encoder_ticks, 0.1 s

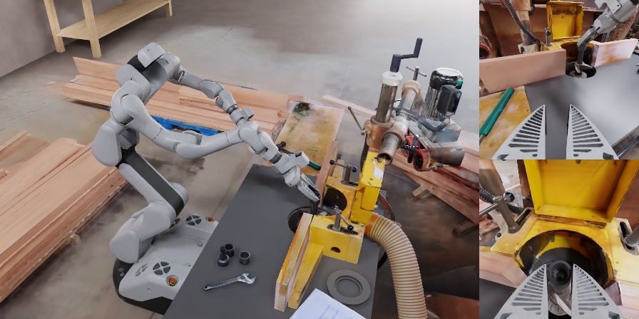R joints -11 17 -3 -77 -21 -72 11, 774 -48 161, 69 15 -70, 21 -98 -1, 45. L joints 103 47 -28 -136 -46 27 -9, 449 256 141, 78 -38 -50, -43 -90 0, 41. Camera 955 -1459 1288, -29 77 -56, 94 35 0
1927,2244,2008,1171,1809,1225,2178,45,3215,2586,1731,499,1528,2354,1947,41

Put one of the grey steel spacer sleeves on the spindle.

1922,2243,2008,1174,1812,1233,2174,0,3215,2586,1731,499,1528,2354,1947,42
